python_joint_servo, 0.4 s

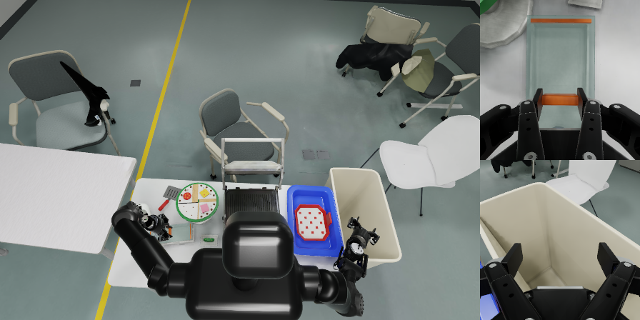R joints -2 -16 105 62 40 -6 11, 374 -610 151, 72 -54 -44, -60 -80 -1, 87. L joints -79 43 62 -66 -63 -22 26, 279 381 73, 7 -32 -95, -98 -21 0, 44. Camera -135 25 1423, 55 2 -84, 7 -100 2
right.servo_j([-0.041, -0.277, 1.826, 1.079, 0.690, -0.108, 0.201])
right.gripper.move(0.087)
left.servo_j([-1.374, 0.756, 1.074, -1.161, -1.097, -0.390, 0.448])
left.gripper.move(0.044)

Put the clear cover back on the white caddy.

left.servo_j([-1.320, 0.715, 1.058, -1.098, -1.109, -0.410, 0.450])
left.gripper.move(0.000)
